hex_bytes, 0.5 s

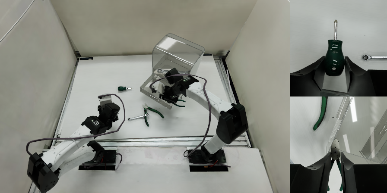R 115 810 471, -38 90 22, 23 -14 96, 17. L -222 832 400, -14 62 77, 98 -2 20, 34. Camera 956, -2 85 53, 100 3 0

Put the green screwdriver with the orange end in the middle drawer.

911A4194A5ED7A79C0FFF8068048007FA8037FAFFF
